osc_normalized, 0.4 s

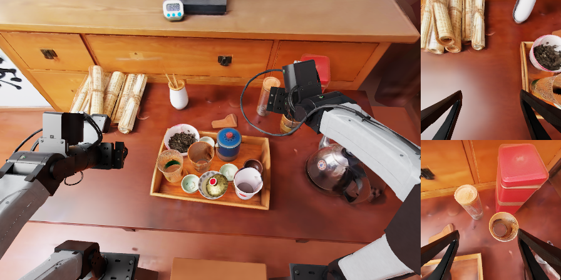R 456 -207 190, 73 -13 -67, -17 -98 0, 88. L 279 302 156, 60 -2 -80, -3 -100 0, 88. Camera -17 -1 709, 53 4 -85, 5 -100 -1

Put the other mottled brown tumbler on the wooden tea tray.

[0.067, -0.137, -0.093, 0.013, -0.045, -0.175, -0.79, 0.000, 0.000, 0.000, 0.000, 0.000, 0.000, -0.80]
